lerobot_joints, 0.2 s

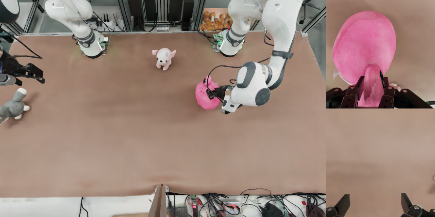R joints 0 -4 1 -95 0 92 -5, 543 -511 476, -1 -1 -100, 13 -99 1, 83. L joints -7 16 -10 -113 -21 105 -35, 448 294 195, -49 -32 -81, 49 -87 5, 32. Camera 869 28 1056, -34 -1 -94, 0 100 -1
{"right_j1.pos": 0.4, "right_j2.pos": -3.9, "right_j3.pos": 0.5, "right_j4.pos": -95.4, "right_j5.pos": -0.3, "right_j6.pos": 92.1, "right_j7.pos": -4.9, "right_grip.pos": 100, "left_j1.pos": -7.1, "left_j2.pos": 16.1, "left_j3.pos": -10.1, "left_j4.pos": -112.6, "left_j5.pos": -21.3, "left_j6.pos": 104.9, "left_j7.pos": -34.9, "left_grip.pos": 38}

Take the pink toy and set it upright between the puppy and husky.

{"right_j1.pos": 2.3, "right_j2.pos": -12.1, "right_j3.pos": 2.9, "right_j4.pos": -106.8, "right_j5.pos": -0.1, "right_j6.pos": 98.8, "right_j7.pos": -1.6, "right_grip.pos": 100, "left_j1.pos": -8.0, "left_j2.pos": 13.9, "left_j3.pos": -11.4, "left_j4.pos": -111.7, "left_j5.pos": -22.7, "left_j6.pos": 104.1, "left_j7.pos": -40.9, "left_grip.pos": 0}
